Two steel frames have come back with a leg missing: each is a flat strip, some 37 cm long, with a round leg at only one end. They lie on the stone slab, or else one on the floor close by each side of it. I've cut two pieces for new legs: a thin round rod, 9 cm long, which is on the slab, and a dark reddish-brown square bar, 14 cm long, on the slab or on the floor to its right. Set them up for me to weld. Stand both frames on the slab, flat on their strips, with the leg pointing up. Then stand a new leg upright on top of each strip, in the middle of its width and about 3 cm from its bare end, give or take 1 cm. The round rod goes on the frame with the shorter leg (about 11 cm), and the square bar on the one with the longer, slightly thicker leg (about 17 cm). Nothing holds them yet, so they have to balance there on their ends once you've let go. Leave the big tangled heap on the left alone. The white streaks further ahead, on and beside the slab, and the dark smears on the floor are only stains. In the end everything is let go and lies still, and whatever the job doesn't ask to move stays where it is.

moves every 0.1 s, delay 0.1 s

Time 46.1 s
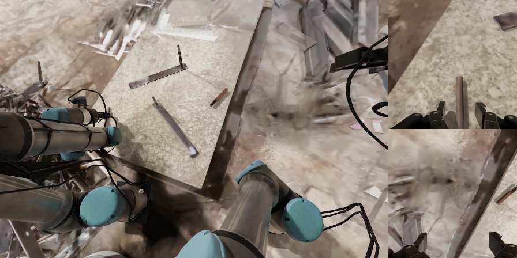C568 R595585323505588547400501508087 L373686347500588547600500501048

hold
hold
hold
L500501500500499500460
L500501500500499500460
L500500500500499500460
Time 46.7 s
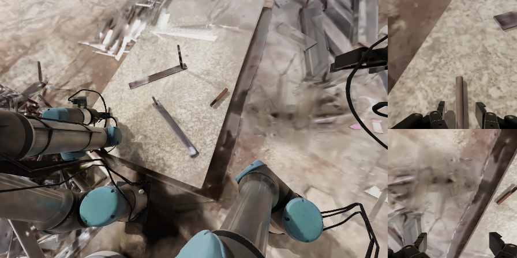C568 R595585323505588547400501508087 L373687347499588547600500501048

hold
L501500500500500500460
L501499500500500500475
L501499499500500500489
L501499499500500500489
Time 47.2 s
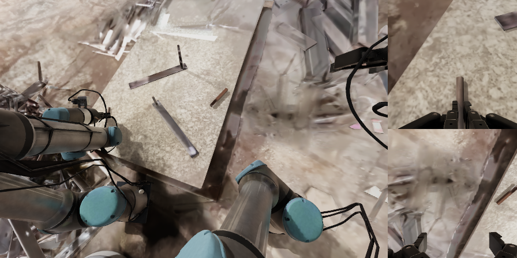C568 R595585323505588547400501508087 L373687347499588547600500502011

L500499499500500500489
L500498500
L500493500
L500487500
L500482501
L499482501
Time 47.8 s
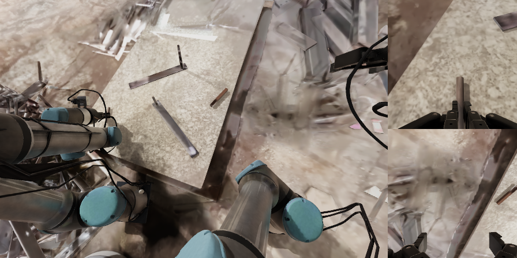C568 R595585323505588547400501508087 L373685346499588547600500502011

L499480502
L499478502
L500477501
L500475501
L500475501
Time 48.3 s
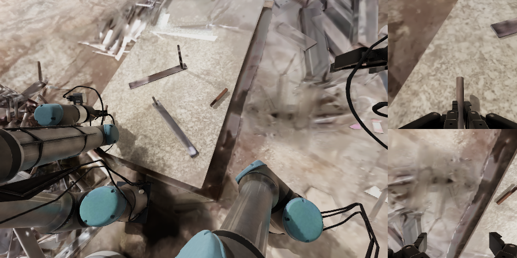C568 R595585323505588547400501508087 L373678346499588547600500502011

L500480501
L499479501
L499479501
L499479502
L499484502
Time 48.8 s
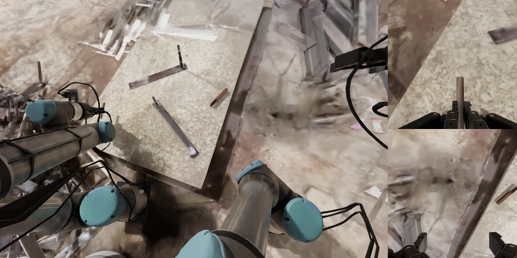C568 R595585323505588547400501508087 L373672346499588547600500502011

L500489501
L500493501
L500496501
L499498501
L499499502
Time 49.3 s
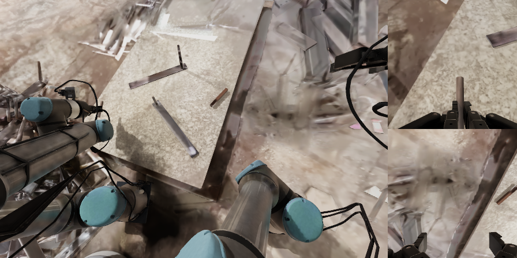C568 R595585323505588547400501508087 L373669346499588547600500502011

L499499502
hold
hold
hold
hold
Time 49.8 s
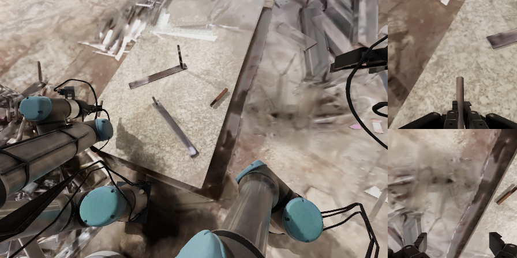C568 R595585323505588547400501508087 L373669347499588547600500502011

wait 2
L504501500
L512503501499500496490
L526505502497499492490
L544509502495498486490
L562512501493497480490
L579513500490495475490
L595514495486494470490
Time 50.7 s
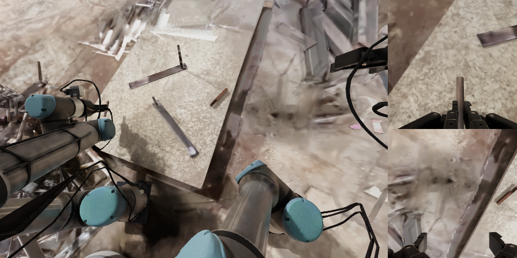C568 R595585323505588547400501508087 L384671347510590543599487504011

L608513489482493467490
L618511481477491465490
L625508473472490464490
L628503463466489464490
L598501468472491473490
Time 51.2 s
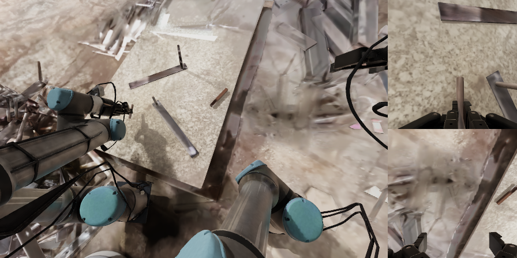C568 R595585323505588547400501508087 L418675343539588526588456519011

L598497461468491474490
L597493455464490476490
L602488446458489476490
L605483438452489478490
L601478433449489481490
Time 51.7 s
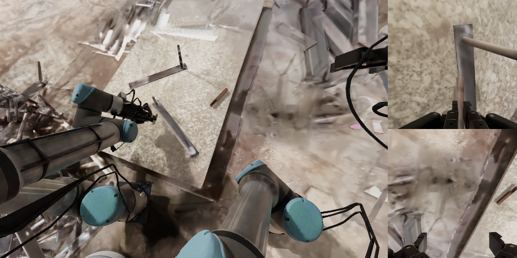C568 R595585323505588547400501508087 L449674329561579499570446546011

L594475431447490485490
L585472432448491489490
L574471435449493492490
L564471440453494495490
L553472446457495498490
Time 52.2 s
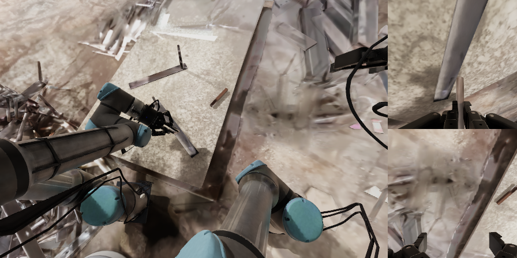C568 R595585323505588547400501508087 L475666309573560468558470576011

L543475454463497500490
L533479463470498501490
L524485474478499501490
L515490483486499501490
L509494490492499501490
